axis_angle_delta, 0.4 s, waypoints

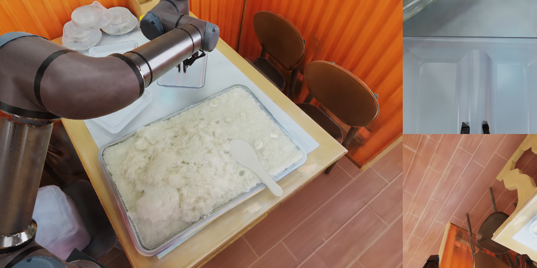R 377 -365 428, 48 -1 -88, -3 100 -3, 88. L 785 419 73, 0 -1 -100, -37 93 -1, 15. Camera 128 13 795, 48 24 -84, 44 -90 0

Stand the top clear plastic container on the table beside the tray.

left position: -0.1 0.0 -0.5; rotation: 0.67 0.59 0.45 0.1; gripper: 0.0
